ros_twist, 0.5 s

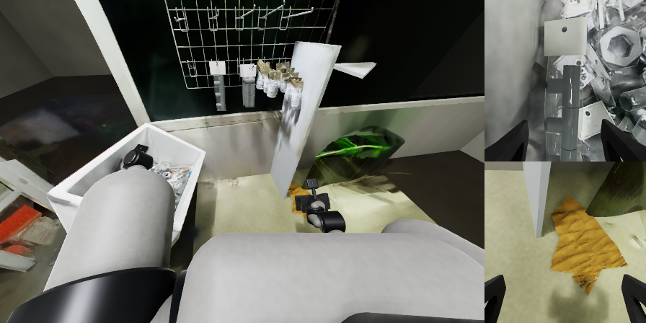R 419 -249 313, 73 -14 -66, -1 -98 20, 89. L 494 547 400, 40 41 -82, 3 -90 -43, 53. Base. Camera 63 61 918, 70 0 -71, 0 -100 0

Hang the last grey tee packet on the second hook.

right_twist: {linear: {x: 0.000, y: 0.000, z: 0.000}, angular: {x: 0.00, y: 0.00, z: 0.00}}
right_gripper: {position: 0.089}
left_twist: {linear: {x: 0.041, y: 0.035, z: -0.089}, angular: {x: -0.01, y: 0.00, z: 0.02}}
left_gripper: {position: 0.054}
cmd_vel: {linear: {x: 0.000, y: 0.000}, angular: {z: 0.000}}
